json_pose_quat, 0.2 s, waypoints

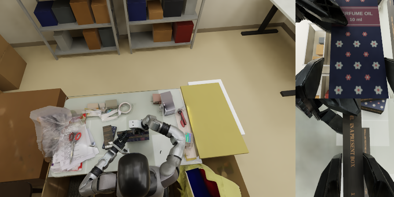R 289 15 159, -2 56 -83, 100 3 0, 23. L 285 67 141, 77 -64 -1, -2 -1 -100, 73. Camera -89 -46 1124, 54 -4 -84, -9 -100 -2
{"right": {"position": [0.289, 0.015, 0.159], "rotation": [0.211, -0.665, -0.686, -0.206], "gripper": 0.023}, "left": {"position": [0.285, 0.067, 0.141], "rotation": [0.293, -0.306, 0.641, -0.640], "gripper": 0.073}}

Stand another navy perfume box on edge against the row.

{"right": {"gripper": 0.011}, "left": {"position": [0.285, 0.071, 0.139], "rotation": [0.294, -0.309, 0.640, -0.639], "gripper": 0.081}}
